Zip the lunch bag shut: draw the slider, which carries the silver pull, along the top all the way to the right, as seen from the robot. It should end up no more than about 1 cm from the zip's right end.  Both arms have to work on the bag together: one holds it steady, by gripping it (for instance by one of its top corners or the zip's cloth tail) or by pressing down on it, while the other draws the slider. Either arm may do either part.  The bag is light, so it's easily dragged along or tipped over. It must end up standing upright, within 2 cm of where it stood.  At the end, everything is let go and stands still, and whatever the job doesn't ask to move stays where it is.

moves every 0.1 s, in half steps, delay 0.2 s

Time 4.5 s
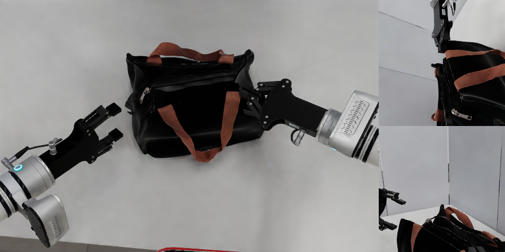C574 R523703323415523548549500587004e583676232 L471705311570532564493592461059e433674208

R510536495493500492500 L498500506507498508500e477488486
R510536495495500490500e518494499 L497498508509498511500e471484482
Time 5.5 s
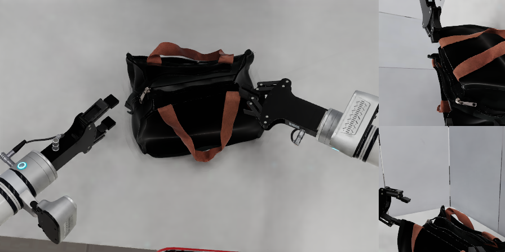C574 R523703323414521547548500588004e586675233 L469704314563534570481594472059e429671204

R510536495495502490500
R510536495495500490500
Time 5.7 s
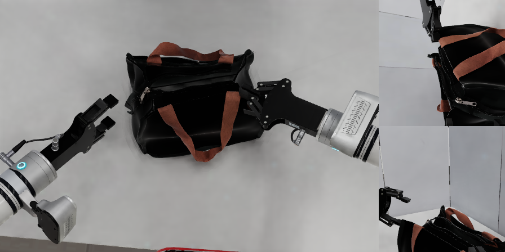C574 R523703323414521547548501587004e586675233 L469704314563534570481594472059e429671204

R510536495495500490500
R510536495495500490500
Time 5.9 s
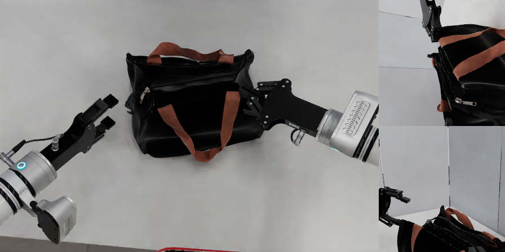C574 R523703323415521547549501587004e586675233 L469704314563534570481594472059e428671204

R512536495495500490500
R512536495495500490500
R510536495495502490500
R510536495495502490500
R512536495495500492500
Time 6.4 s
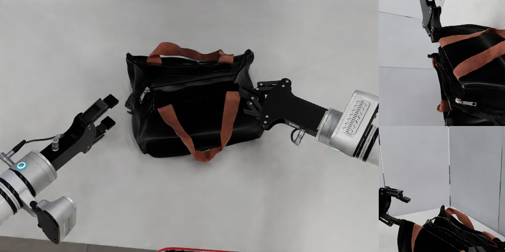C574 R523703323415521547548500587004e586675233 L469704314563534570481594472059e428671204

R510536493495500492500
R510536493495502490500
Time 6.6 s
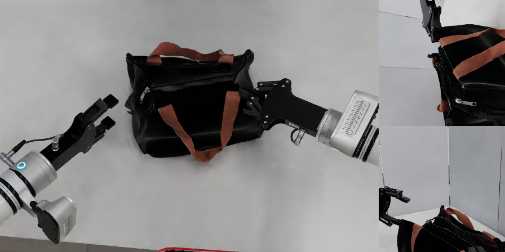C574 R523703323415521547549500587004e586675233 L469704314563534570481594472059e428671204

R510536495495502490500
R510536495495500490500
